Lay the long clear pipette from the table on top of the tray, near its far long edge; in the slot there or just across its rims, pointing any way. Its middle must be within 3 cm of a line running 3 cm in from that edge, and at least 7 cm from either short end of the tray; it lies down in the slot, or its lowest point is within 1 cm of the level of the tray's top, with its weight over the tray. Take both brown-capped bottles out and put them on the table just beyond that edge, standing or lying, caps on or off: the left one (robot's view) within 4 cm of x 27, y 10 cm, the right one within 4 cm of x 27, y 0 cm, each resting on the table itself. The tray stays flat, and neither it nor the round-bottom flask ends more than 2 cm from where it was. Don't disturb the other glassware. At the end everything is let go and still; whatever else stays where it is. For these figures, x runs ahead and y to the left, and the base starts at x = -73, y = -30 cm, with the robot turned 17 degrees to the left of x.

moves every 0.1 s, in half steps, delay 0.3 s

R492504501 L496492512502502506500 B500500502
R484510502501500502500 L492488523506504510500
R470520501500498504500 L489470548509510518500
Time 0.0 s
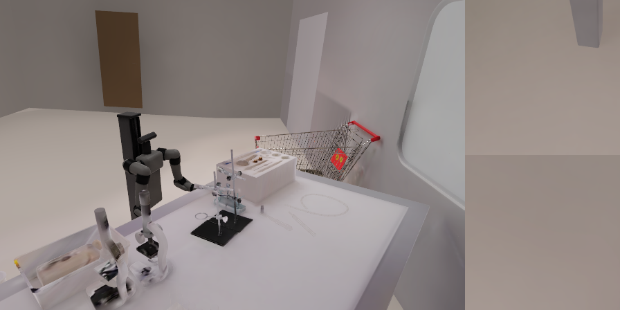C520 R448816645564564457463477410089e343766702 L503817780574565483460523411089e390765816

R458528502 L482460566513512527500
R444536506499498507500 L483438591519514531500
R437542509499498509500 L484426599523518534500
R429544507499498509500e449514519 L485420606523520534500
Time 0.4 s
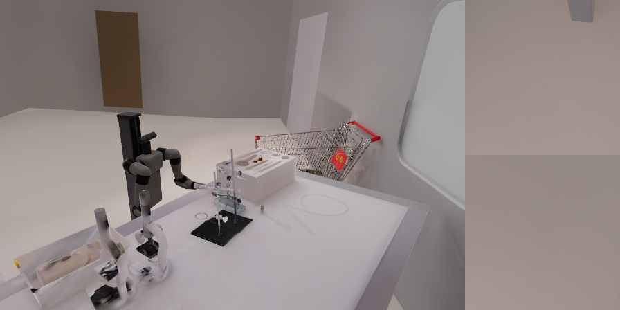C520 R444819646563565457464475410089e339767703 L498814787562576483451521415089e392760824

R427546506499496507500e446512522 L484420608523520536500
R423548508499496509500 L478424604524520538500
R421550508499496509500 L474426599524520538500
R424546505497498510500 L472430600525516535500
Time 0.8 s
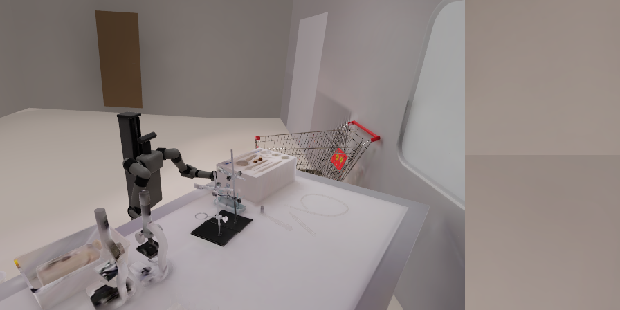C520 R431827648561567458467473410089e330768705 L494800807538592487434517426089e400743841

R425546507497498510500 L471428598524514531500
R427544506497496508500 L471432587520514528500
R424544503497496508500 L472434580519514527500
R422546506497496510500 L468438576512506514500
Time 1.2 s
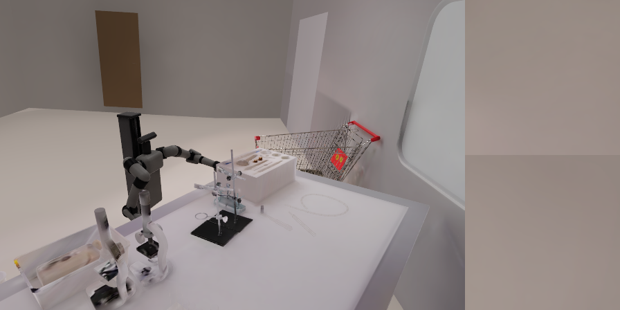C520 R417837650557571459471470409089e320769707 L485789823508600498420505440089e407717852

R424546509498496512500 L463438569506500504500
R423546508497496510500 L456446568504496498495
R422546506497496510500 L448458564502496499495
R418552505498496512500 L440458565502496499493
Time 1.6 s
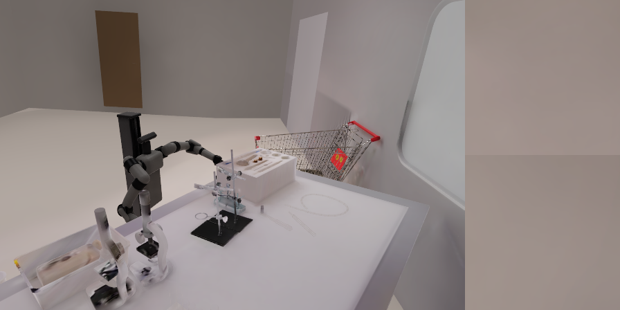C520 R402845652554573458475467409089e312769709 L477777836495600505416499446089e405698856

R419550507500496511500 L437452569503494497500
R420548505500498511500 L419446572501492497493
R421548507497498510500 L414432574500492496495
R421548507497496510500 L411424578502492495492
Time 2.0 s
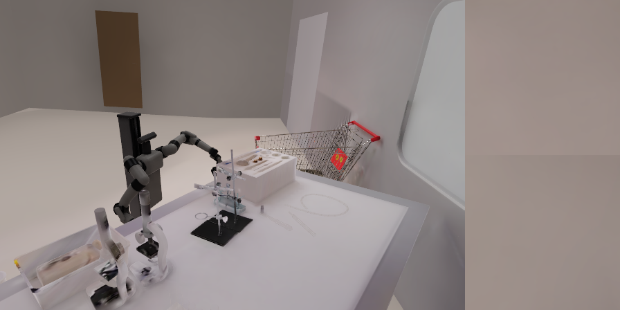C520 R388854653551576459479465409089e305767711 L464770847495600504417498444080e394678859

R419548507498496512500 L408428576501492493495
R419546503496498512500 L404432572500492494492
R424544503497498510500 L404430572500492496495
R430540503497498508500 L403430570500492496492
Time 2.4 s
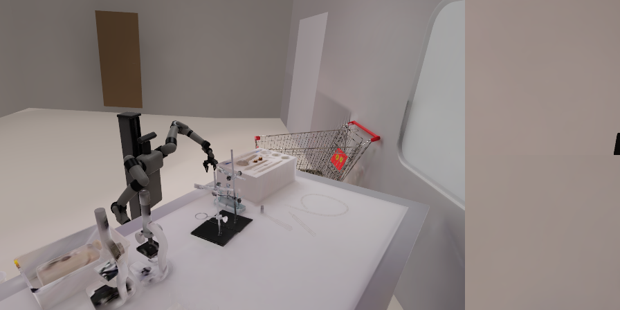C520 R374864656547579460484463408089e301766712 L445758860495600502419498441070e377658855

R433536499497498508500 L402432572502492495495
R444530499497498508500 L403436570500492496493
R450526499496498506500 L408438566500494496500
R461518499497500503500 L423448560500494496495
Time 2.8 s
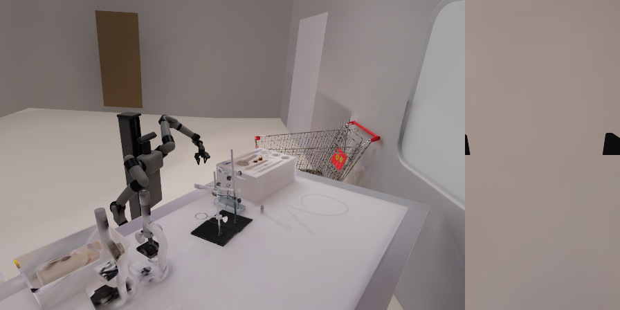C520 R361873657544581461488462408089e300766713 L424746874497600501422498438059e358646847

R465516499498500505500 L435456552500492496500
R480510498 L456470535501494497500
R481510497 L467480526e461510499
R494502496 L485488515e470512506
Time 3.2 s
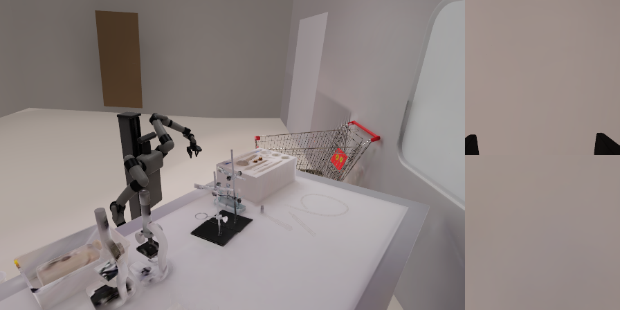C520 R352877658541582461491461408089e300766713 L408736884499600500423499436052e344643840

R500498496 L495494509
R502498495 L500498504
R500498496 L498498505
R500498496 L498500505
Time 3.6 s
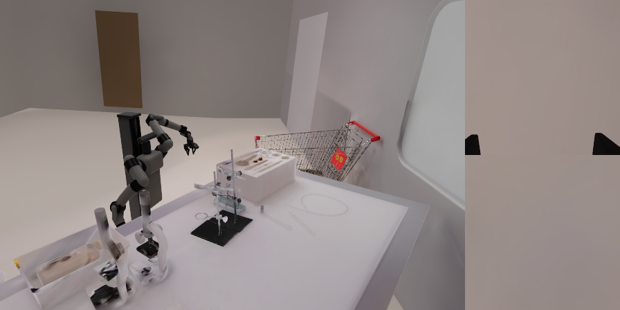C520 R349879658540583461492461408089e300766713 L404734887500600500424500435052e339643839

R498498496 L498500505
L500500504
L498500505
hold
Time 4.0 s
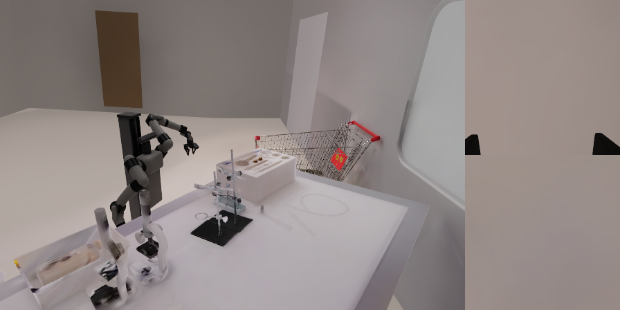C520 R350879658540582460492460409089e300766713 L404734887499600500424500435052e339643839

hold
hold
hold
R500486500e500486500 L500486500e500486500
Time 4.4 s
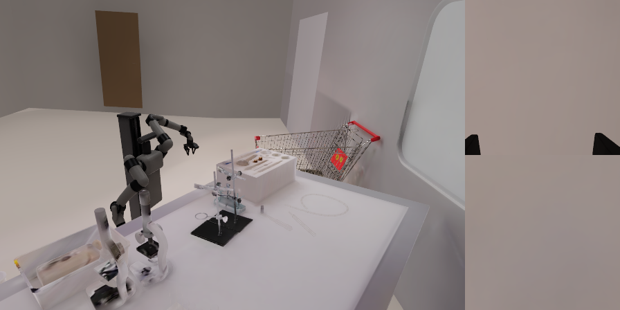C520 R350879658540582460492460409089e300766713 L404734887499600500425500434052e338643839

R500472500e500472500 L500472500e500472500
R500460500e500460500 L502460499e500460500
R500456500e500456500 L502456499e500456500
R500456500e500456500 L500454500e500456500
R500456500e500456500 L500454500e500456500
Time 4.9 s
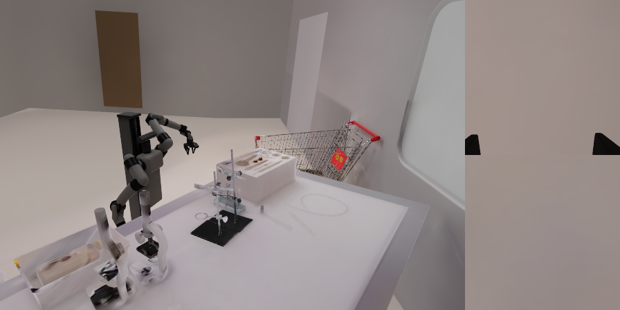C520 R350875658540582460491460409089e300763713 L404731887499600500425500434052e338641839

R499458498e506456500 L502458499e499454503
R493460499e511452500 L504456498e502450504
R500454500e506452500 L504454498e501452502
R509452496e504454498 L500454500e500454500
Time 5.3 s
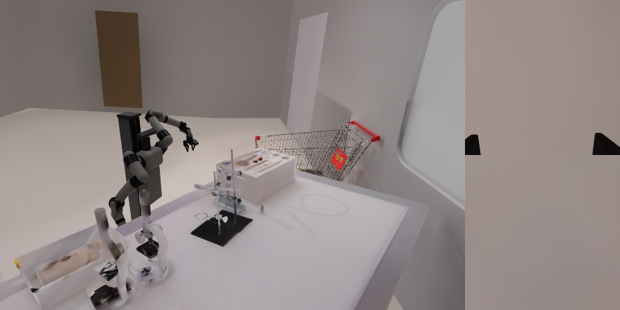C520 R350868658540582460492459409089e299756713 L404724888499600500425499434052e338634838

R509452496e502456499 L501456502e500456500
R504456498e508456499 L500458500e499454503
R494458500e509452501 L504454498e502450504
R500456500e506452500 L504454498e501450502
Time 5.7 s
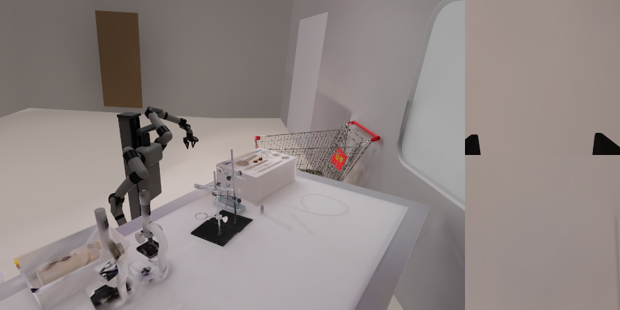C520 R352861657542581460492459409089e300749713 L403717888499600500425500434052e338627839

R506454500e504454498 L500456500e500454500
R506454498e502456499 L500456500e500456500
R504456500e500456500 L501456502e500456500
R499458498e508456499 L500458500e501454502
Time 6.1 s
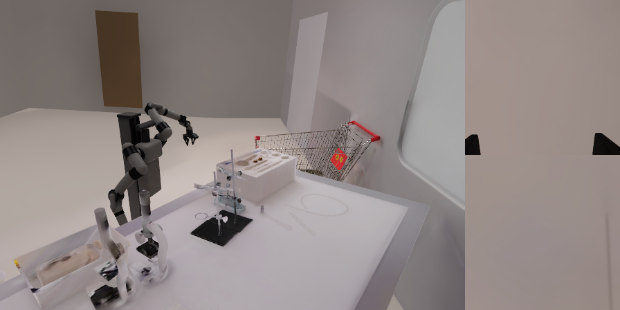C520 R349855658540582460491460409089e300743713 L404710887499600500425499434052e338620839

R494460500e511452500 L504454498e502450504
R503454501e504452500 L504454498e501450502
R506454500e502454499 L502456499e500454500
R506454500e502456499 L500456500e500456500
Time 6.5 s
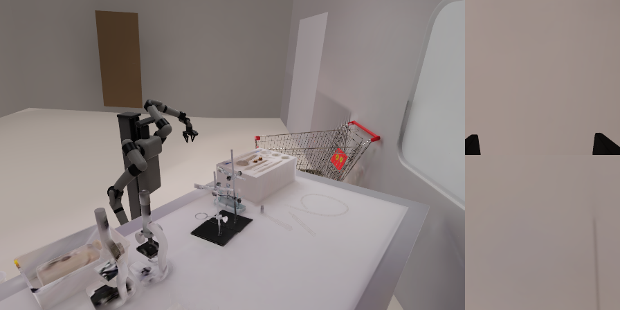C520 R349848658540582460492460409089e300735713 L404702887499600500425499434052e338613839

R506454500e502456499 L500456500e500456500
R504456500e502456499 L500456500e500456500
R502458499e508454499 L500458500e501454502
R494460500e511450500 L503456497e502450506
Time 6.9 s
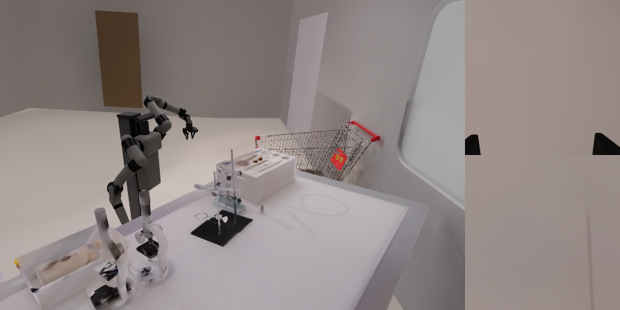C520 R350840658541582460492459409089e300728713 L404696887499600500425499434052e338606839

R503454503e507452501 L503454497e502450504
R506452500e502454499 L502456499e501454502
R508454499e502456499 L502456499e500456500
R504458498e508456499 L500458500e501454502
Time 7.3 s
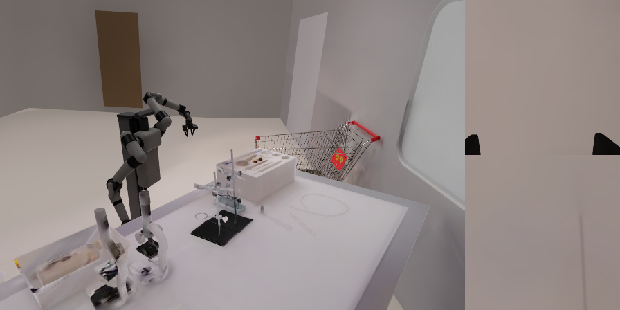C520 R349834658540583460492460409089e300721713 L404688887499600500425499434052e338599839

R492460501e509452501 L504454498e502450504
R501454502e504452500 L504454498e501450502
R504454500e502454499 L502456499e501454502
R504456500e502456499 L500456500e500456500
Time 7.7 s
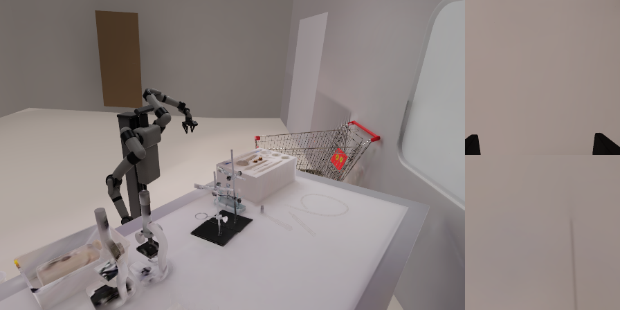C520 R349827658540582460492460409089e300714713 L404681887499600500425499434052e338592839

R503456501e500456500 L500456500e500456500
R502458499e508456499 L500458500e501454502
R494460500e511452500 L503456497e502450504
R501456502e506452500 L504454498e502450504
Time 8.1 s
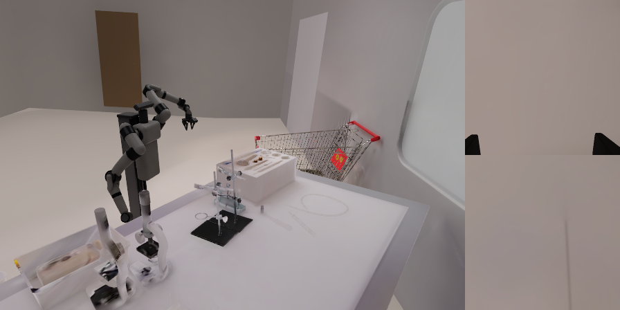C520 R352819657542581460492459409089e300707713 L403675888499600500425500434052e338585839

R510452498e504454498 L502456499e501454502
R508452499e502456499 L500456500e500456500
R503456501e500456500 L501456502e500456500
R500460500e508456499 L500458500e501454502
